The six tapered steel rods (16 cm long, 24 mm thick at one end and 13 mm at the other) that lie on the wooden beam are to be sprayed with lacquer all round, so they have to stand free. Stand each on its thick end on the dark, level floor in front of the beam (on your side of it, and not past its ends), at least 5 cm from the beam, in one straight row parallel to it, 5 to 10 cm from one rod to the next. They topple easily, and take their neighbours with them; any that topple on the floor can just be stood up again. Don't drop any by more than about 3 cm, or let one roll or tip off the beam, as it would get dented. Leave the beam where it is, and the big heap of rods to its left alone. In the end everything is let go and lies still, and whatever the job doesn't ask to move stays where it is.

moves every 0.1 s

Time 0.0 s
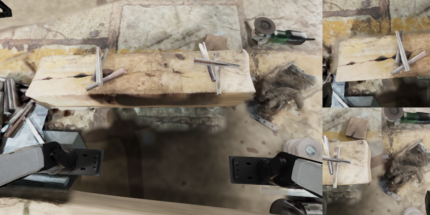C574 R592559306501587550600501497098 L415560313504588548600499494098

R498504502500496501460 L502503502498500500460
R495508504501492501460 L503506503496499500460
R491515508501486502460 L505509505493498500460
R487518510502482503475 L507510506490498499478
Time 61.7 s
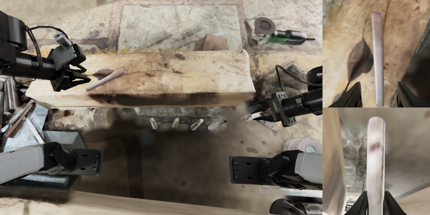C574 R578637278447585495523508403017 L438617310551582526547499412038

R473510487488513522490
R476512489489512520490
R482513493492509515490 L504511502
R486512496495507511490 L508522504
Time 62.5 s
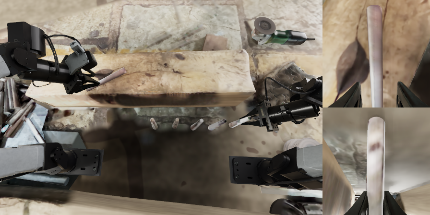C574 R573650276435576494512503401017 L441626311551582524547497412038

R489492493495503508490 L506514508503498500500
R490492493495503507490 L507514506503498500500
R490492493495503507490 L508515503
R491493493495502506490 L507514501
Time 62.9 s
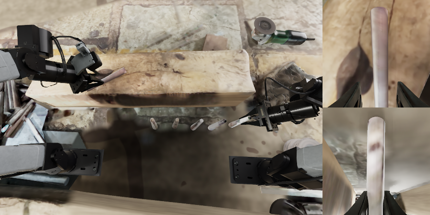C574 R573650276435576495511503401017 L443630313551582527548499412038

R491493493496502506490 L505511502
R492494493496502505490 L505510502
R493495493496502504490 L505512500
R494496494496502504490 L506513499
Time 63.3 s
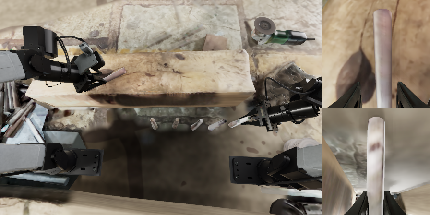C574 R573650276435576495511503401017 L444632314551582528548500412038

R494496493496501504490 L504511498
R494496493496501504490 L503507498
R494496493496501504490 L501505497
R494496493496501504490 L501505496
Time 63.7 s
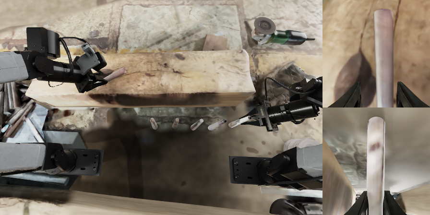C574 R573650276435576495511503401017 L445633315551582528549500413038

R494496493496501504490 L501505496
R494496494496501504490 L501505495
R494496494497501503490 L501504496
R495496494497501503490 L501503498
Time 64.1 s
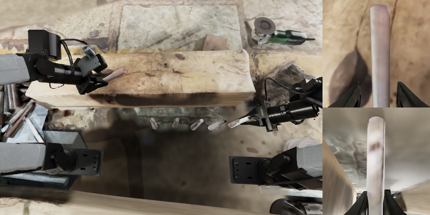C574 R572650276434575495510502401017 L445634314550582527549499413038

R496496494497501502490
R497497496497500502490
R497497497
R498497497
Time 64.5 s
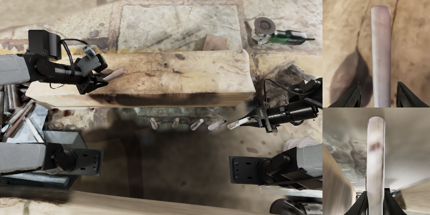C574 R572650275433574493510500401017 L445634314550582528549500413038

R499497499
R500497500
R500498501
R501499502
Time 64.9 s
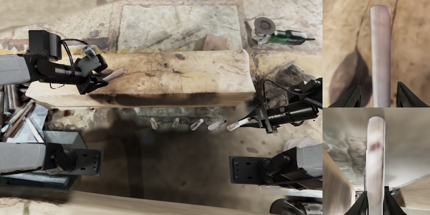C574 R571649274432573492510499401017 L445634314550582528549500413038

R501499503
R501499503
R501499503
R501499502
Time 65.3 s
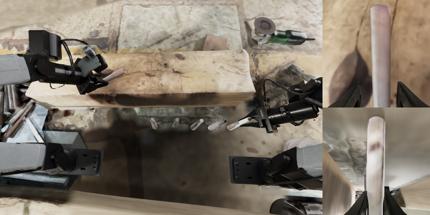C574 R572649274433573492510499401017 L445634314550582528549500413038

hold
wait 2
L500500499500500500463
L500500499500500500463
L500499500500500501485
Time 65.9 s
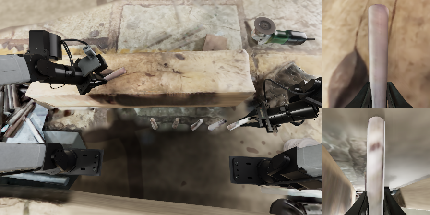C574 R572649275433573492510499401017 L445634314551582528549500413018

L500499500500500500484
L500499500500500500483
L500499500500500500483
L501497503501501499490
L502494505502501499490
L504491508504501498490
L505488510505501497490
R499502500 L505480510506502497490
R499503500 L505471510506502497490
R501504500501500499490 L506462507507503499490
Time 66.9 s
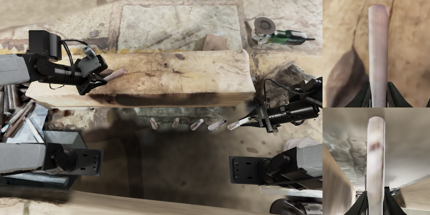C574 R572649275433574493510499401017 L445633313550582526548498412018

R502505501 L508455506509505502490
R502505501501500498529 L511456501512509507490
R502505501501500498529 L514461495513512511490
R502505501501500498523 L515468488513515515490
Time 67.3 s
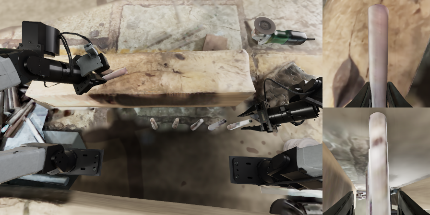C574 R571649275432573493510500400044 L448625310546584527542506409018

R503506500 L515471486513516517490
R504506499500499497500 L515473486513516518490
R505505499500499497500 L515474488513515518490
R506504499500499497500 L514475490513515518490
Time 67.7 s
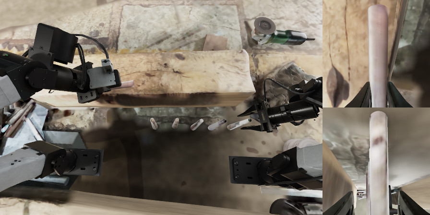C574 R571648275432573494509500400045 L455621300533591524518519403018

R507503499500499497500 L513474493514515518490
R509501499500499497500 L512475497515514518490
R510499500500498497500 L511477498516514518490
R510498500501498497500 L509481500516513517490
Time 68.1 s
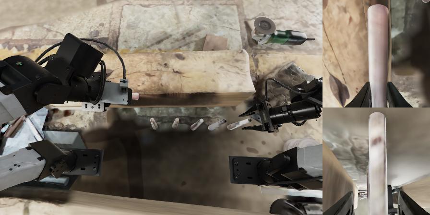C574 R572648275432573494508500400045 L459619293517595525493527404018

R510497500501497497500 L508484501516513517490
R510496499501497497500 L507486502517513517490
R511496499500497497500 L508489503517513517490
R512495499500497497500 L507493503516513517490
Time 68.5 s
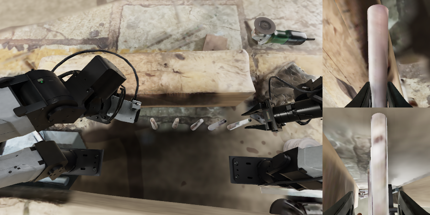C574 R574646276432573495508500400045 L462620288505594532470532410018

R513494499500497497500 L505497503516512518490
R513493498500497497500 L504499502516512518490
R513492498500497498500 L502502501516512519490
R513491498500497498500 L501505500516512519490
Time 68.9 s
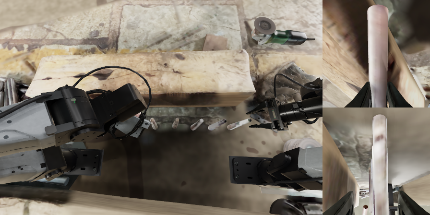C574 R577643276432573495507500400045 L464623284493591542447532421018

R513490498500496498500 L500506499516512519490
R512488499501496497500 L501505500517512518490
R512487500501495497500 L503504500517512518490
R511486500501495496500 L504505501518512518490
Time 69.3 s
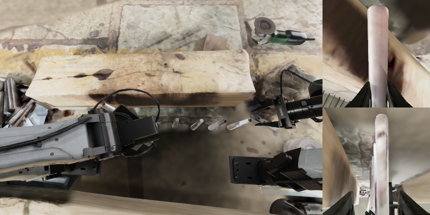C574 R580639277433574496508502400045 L466629279483584552428525435018

R512485500502494496500 L505505501518512517490
R511485499502494496500 L505505502518512517490
R511485499502494496500 L507504502518513517490
R509486499502494496500 L508503504518513517490
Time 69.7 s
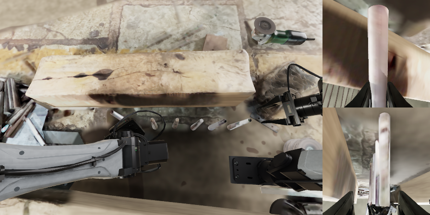C574 R582633279435575496511504401045 L466636275475574562415514449018

R507487500502494496500 L512502505518514517490
R506487500502494496500 L514502508518515516490
R505487501502494496500 L513503509517516516490
R505488501502494497500 L510506510515514515490
